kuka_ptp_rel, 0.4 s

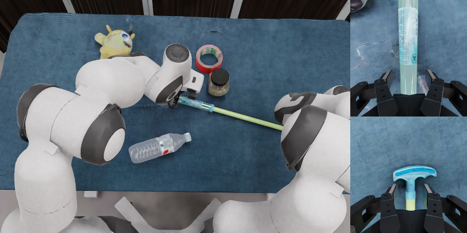R joints -25 13 -8 -149 7 163 23, 361 -498 33, 1 0 -100, -95 30 -1, 42. L joints -17 30 -13 -120 14 149 22, 500 -43 28, 1 1 -100, -96 29 -1, 56. Camera 6 -35 1173, 34 0 -94, -1 -100 0

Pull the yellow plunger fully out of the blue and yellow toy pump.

R: PTP_REL {A1 0.74, A2 -8.12, A3 -1.52, A4 -0.70, A5 -3.78, A6 -7.30, A7 2.75}
R: GRIP(45.6)
L: PTP_REL {A1 1.56, A2 -5.70, A3 -2.01, A4 -0.69, A5 -2.44, A6 -4.89, A7 1.66}
L: GRIP(59.1)
